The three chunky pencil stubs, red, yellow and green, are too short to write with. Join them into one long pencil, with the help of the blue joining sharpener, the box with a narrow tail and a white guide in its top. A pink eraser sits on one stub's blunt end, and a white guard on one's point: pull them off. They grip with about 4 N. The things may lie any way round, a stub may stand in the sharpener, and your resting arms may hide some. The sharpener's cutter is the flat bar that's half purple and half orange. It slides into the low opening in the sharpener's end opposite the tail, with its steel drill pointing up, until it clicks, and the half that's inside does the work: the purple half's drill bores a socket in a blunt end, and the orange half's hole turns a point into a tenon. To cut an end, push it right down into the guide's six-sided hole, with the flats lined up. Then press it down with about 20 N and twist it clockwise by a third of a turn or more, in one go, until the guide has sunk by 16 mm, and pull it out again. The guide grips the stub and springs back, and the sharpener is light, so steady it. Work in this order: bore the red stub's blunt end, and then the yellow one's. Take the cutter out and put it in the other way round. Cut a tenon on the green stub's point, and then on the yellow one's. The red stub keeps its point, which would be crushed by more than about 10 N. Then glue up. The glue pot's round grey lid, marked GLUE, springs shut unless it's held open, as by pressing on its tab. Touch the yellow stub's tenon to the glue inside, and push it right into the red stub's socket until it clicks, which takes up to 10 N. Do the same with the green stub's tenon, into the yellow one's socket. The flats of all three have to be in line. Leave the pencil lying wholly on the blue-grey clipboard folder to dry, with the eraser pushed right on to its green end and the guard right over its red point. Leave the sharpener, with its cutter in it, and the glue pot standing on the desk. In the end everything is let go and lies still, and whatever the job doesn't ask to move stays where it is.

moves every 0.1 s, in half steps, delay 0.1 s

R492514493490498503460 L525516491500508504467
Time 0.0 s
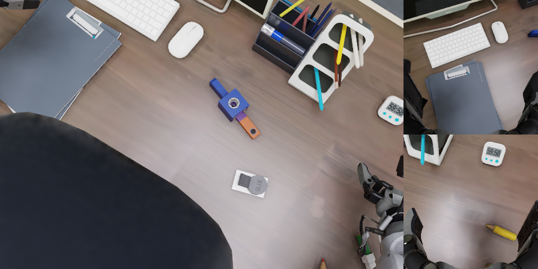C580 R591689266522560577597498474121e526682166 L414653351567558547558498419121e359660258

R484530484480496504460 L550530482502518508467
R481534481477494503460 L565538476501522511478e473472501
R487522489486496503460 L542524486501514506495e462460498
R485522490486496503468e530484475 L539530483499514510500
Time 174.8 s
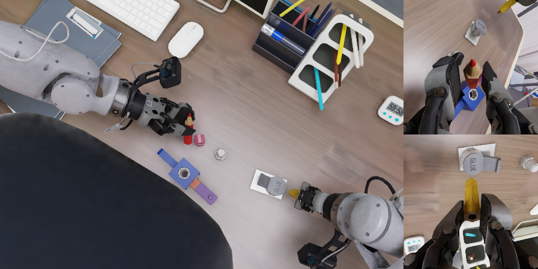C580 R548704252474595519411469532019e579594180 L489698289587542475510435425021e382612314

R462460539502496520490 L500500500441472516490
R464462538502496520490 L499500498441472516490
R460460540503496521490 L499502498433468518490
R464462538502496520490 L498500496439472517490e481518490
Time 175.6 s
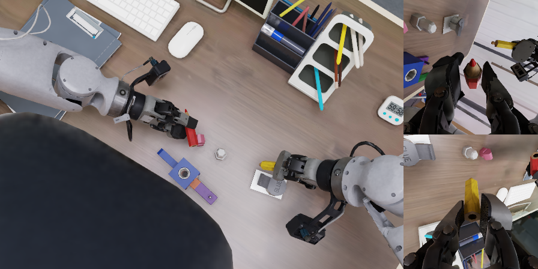C580 R532687267446582519423442527019e579593189 L489698289587542476547413517021e377617311

R458460541503496521490 L500498496432470517490
R461462537502498520490 L501498497441472516490
R458466536501496518490e499518528 L500500500441470516490e482518487
R456470537502496520490e500522530 L500498496436470516490e481520485
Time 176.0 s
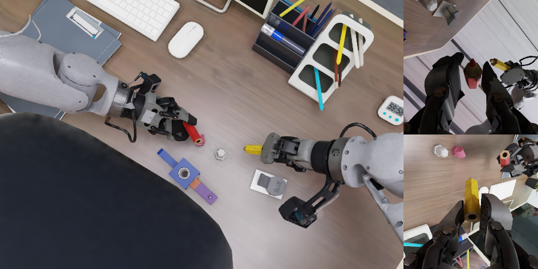C580 R524680274434573519431432525019e578594194 L489698289587543476548437562021e375618310

R457474535502498520490 L500498496441472514490
R474486519501498511490 L503496496465484507490
R477500512 L500498496472488506490
R473510510499498503490 L500498496470486507490
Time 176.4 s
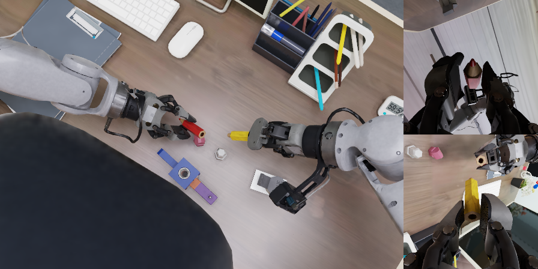C580 R517675280427566518438425523019e578597199 L490698289587542476540467586021e373621308

R473512508500498504490 L501498497473486508490
R479510507 L501498497476490506490
R483508507 L500498496480492504490
R485506506499500503490 L499500498484492504490
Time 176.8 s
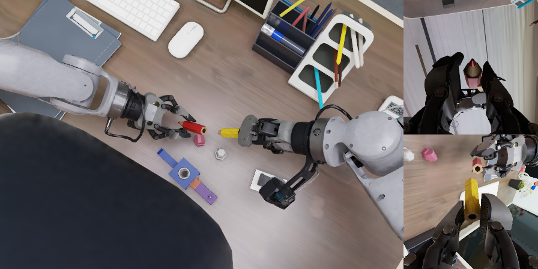C580 R513677281426564518440424522019e577599202 L490697288587542476533485593021e373621308

R488506502 L499500498488494504490
R490504503 L501500497488494504490
R488504504 L501500497488494502490
R488504504 L500498496488496502490
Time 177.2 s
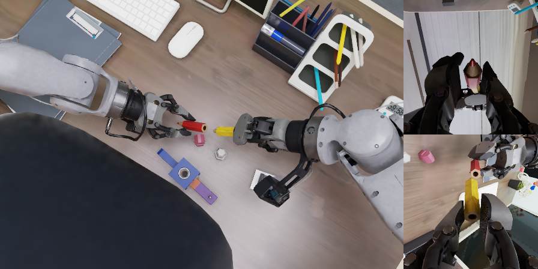C580 R511678282425563518440423523019e577599204 L490697289587543476529494596021e372621308

R490504503 L500498496489496501490
R496502500
hold
hold
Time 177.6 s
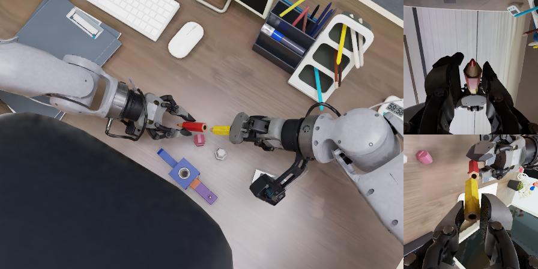C580 R509679283425563518440423523019e577600205 L490697288587542476527500596021e372621308

hold
R496502500503500501490
R490504503507500501490
R488504502512500501490
R487502500511500499490
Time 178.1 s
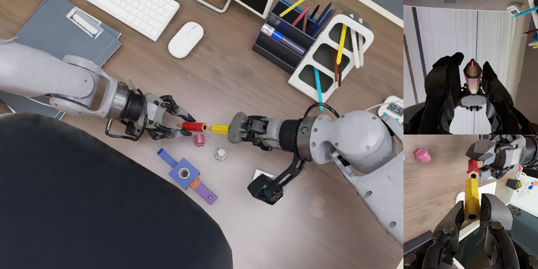C580 R508679284425563520440422520019e577600205 L490697288587542476526500596021e372621308

R487506500
R485508501
R484512504
R483512502
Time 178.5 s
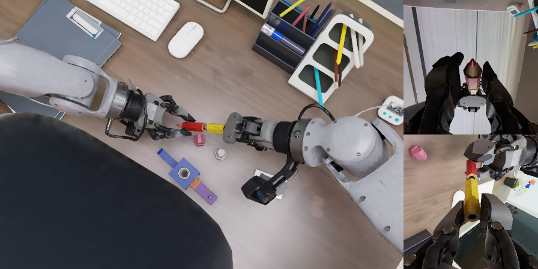C580 R506680284425562523440422518019e577601205 L490697288588542476526500596021e372621308

R485514501
R483514502
R483514502 L503496496
R485510501 L504496498
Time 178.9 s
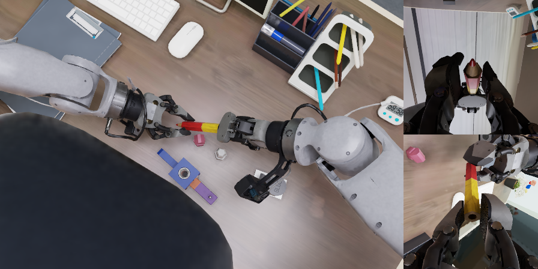C580 R504683285425562523440422518019e576602207 L489698289587543477526500597021e372621308

R485508501 L504492495
R484510500 L508490493
R500500500500500500490 L510488493
R500500500 L511486492
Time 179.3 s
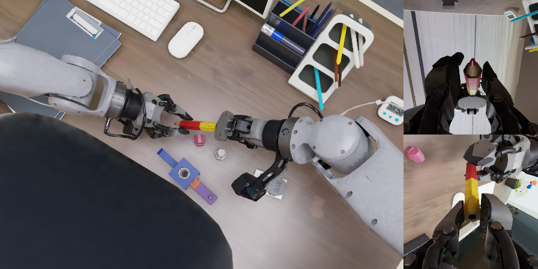C580 R503684286426563523440422518019e576602208 L488699290587544477525500597021e372621308

L511484492
L510486493
L510486493
L510486493501502497526
L510486493501502497526
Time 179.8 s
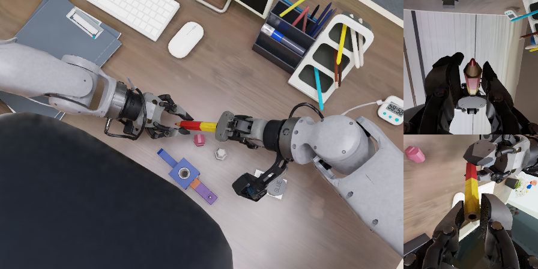C580 R503684286426563523440422518019e576602208 L489699289587544477525500597022e372621308

L508488493501502497522
L499502503500500500505
L497504504
L497504504
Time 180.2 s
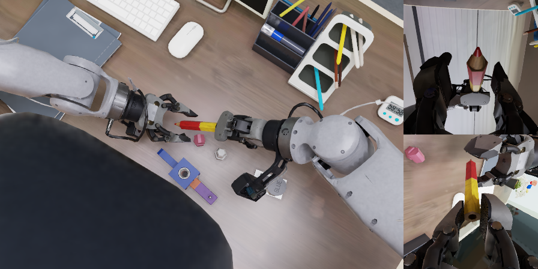C580 R503684286426563523440422518019e576602209 L490697288588542476527500596045e372621308

L497506504
L497506504
L497506504
L469500510
L440496519
L441496521
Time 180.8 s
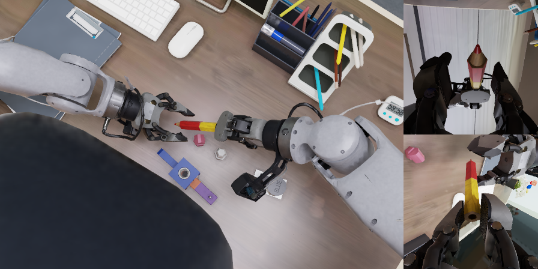C580 R503684286426563523440422518019e576602208 L487696289588542475527500596045e370620307

R523486488496502502490 L472498511530512493500
R547470477494506506490 L492500502558528485500
R558466477494508506490 L498500501559528484500
R549486469485514510490 L499502503569534481500
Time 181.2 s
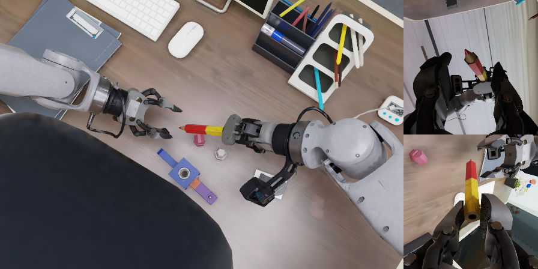C580 R507680283424561523442421521019e578602204 L481696290588542476537473589045e365618304

R540504460477520517490 L498504501585542477500
R530520454473522521490 L499504503593544475500e492510493
R522528456473520521490 L498504501593544475500e490512490
R517532456472520520490 L498502505593542475500
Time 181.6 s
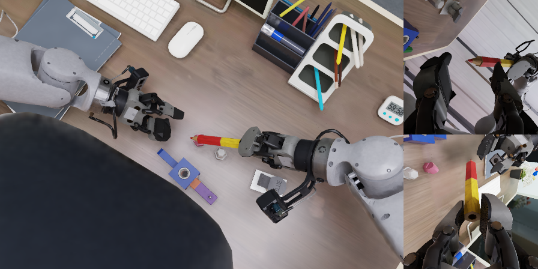C580 R514681275420555524456419539019e580604195 L481696290587541474549423541045e365618304

R518532458472522520490e509534459 L498502505591542475500
R517530456473522521490e508536457 L498500505590542474500
R516528457474522523490 L497502504592544473500
R516530457473520521490 L499502503593544475500
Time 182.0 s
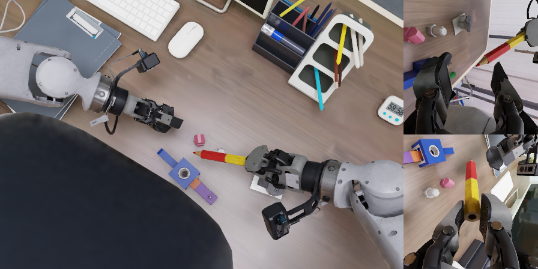C580 R517686267416547526475423559019e582609188 L481696290587542475533411467045e365619303

R517534456472520520490 L499500503593542475500e491510491
R517532456472520520490 L500498500590544474500e490512490
R517532456473522521490 L498500501590544474500
R517532456473522521490 L499500503592544473500
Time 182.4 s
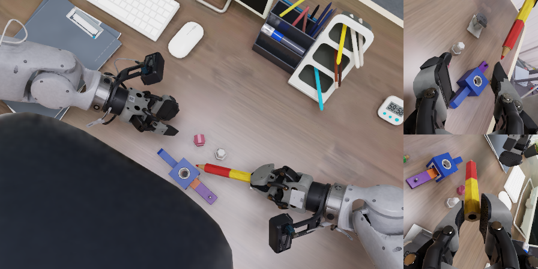C580 R519691259413540530495433574019e582613182 L481697291587542475498452412045e364620302

R516532455470520521490 L499498503590544474500
R516532457470520521490 L502510474557532496500
R516532457473520521490e496524463 L506522444527520520500
R516532455473522521490e495524462 L509522425515518528500
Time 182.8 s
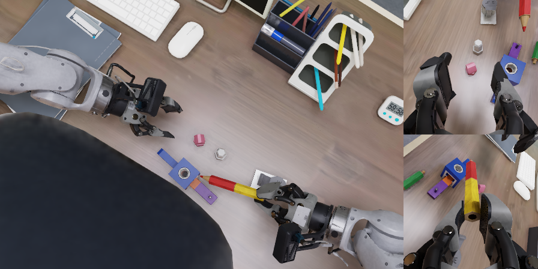C580 R522697251412533535515450585019e582617176 L481699289583549475470501404045e365620303

R517530456473522521490 L510520426514518526500e526520513
R517530456473520521490 L509520429514518526500e534528516
R515532456472520520490 L511522428513516527500
R515534456472520520490 L512520425513516529500
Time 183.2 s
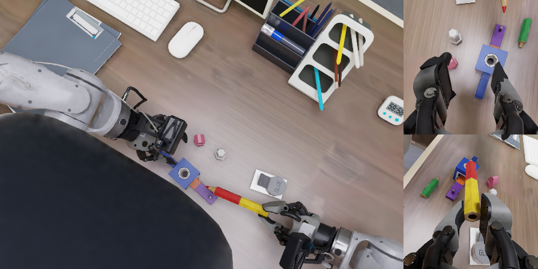C580 R525702244414527543534469589019e581621171 L482705275567569473459504409045e371624306

R515534456473520521490 L510520426515518528500
R516540455471522522490 L510520426514520526500
R515546453470520521490 L510524426515518528500
R514558454474518519490 L508524427515518528500
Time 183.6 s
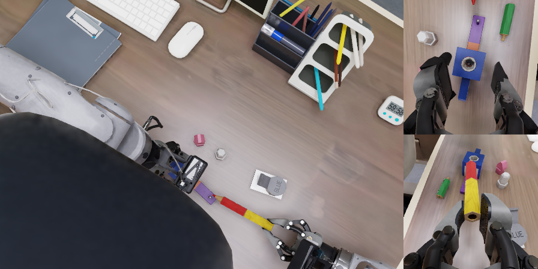C580 R528708236417522551550492586019e580624169 L483710262548584475448504415045e387630312

R512566459476516518490 L509522429513518527500e610546502
R504550470483510511490e495532507 L507516458507512517500e570532494
R500548479489504506490e492534511 L511524458507508512500
R501548490494504506490 L507540458510508519500
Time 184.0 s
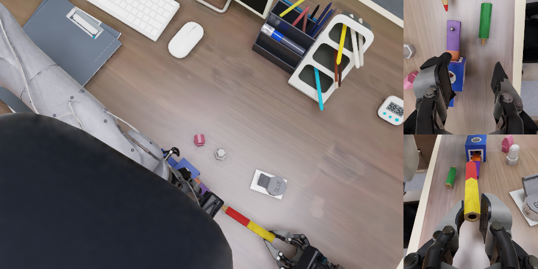C580 R530719230420521556559509581019e579630171 L485714251531593479440502420045e406637313

R501550488493504504490 L506540449508512519500
R498540492 L507538471505506509500
R498530496 L504538486502502504500
R499524498 L501536493
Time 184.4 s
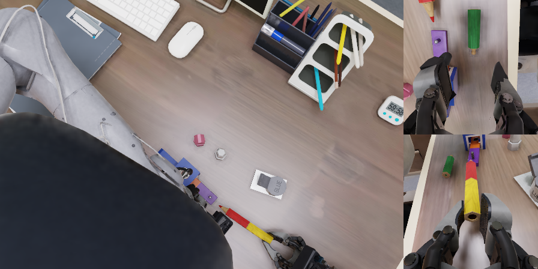C580 R530727229421522557560513579019e578636175 L486721244522596482436500423045e419642310

R499518498 L501530493501502502500
R500516500 L502524495
R500512500 L502520495
R500510500 L501516497501500502500e500516491
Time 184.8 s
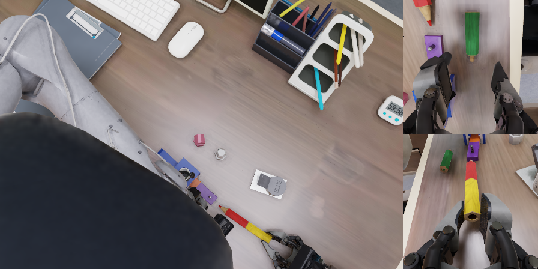C580 R530730229421522557560513579019e577639177 L487726243521596483435500424045e421645308

R500508500e496512493 L498514496e498516492
R500506500e495510491 L503512496
R502506499 L504512498
R503508496 L502512499
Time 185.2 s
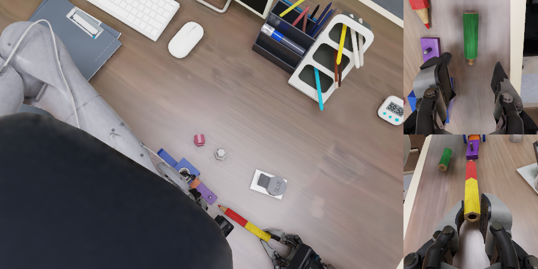C580 R530732229421521557560513579019e576641177 L487729242520597483435500424045e421647306

R502506499 L499510498
L499506498
hold
hold
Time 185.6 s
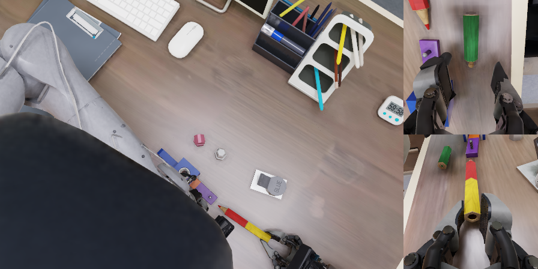C580 R530733229421521557560513579019e576642177 L487730242520597483435500424045e421648306

hold
R500500500500500500518 L504522498499502503492
R500500500500500500518 L510542497499502503492
R500500500500500500515 L512554496501500502495
L510554493
R510472493 L503532494500500500462
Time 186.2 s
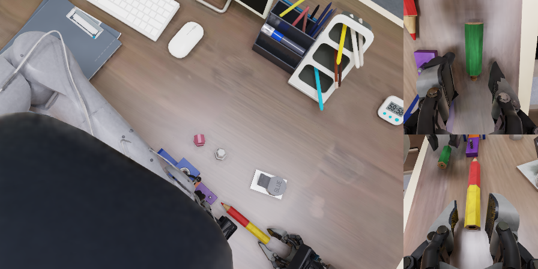C580 R530733229421521557560513579035e576641176 L489738241519597483435500424039e423650304

R519444485 L498512496500500500462
R530428484 L497502499500500500475
R523452492 L497502499500500500481
R511452508510492493500 L497500499500500500481
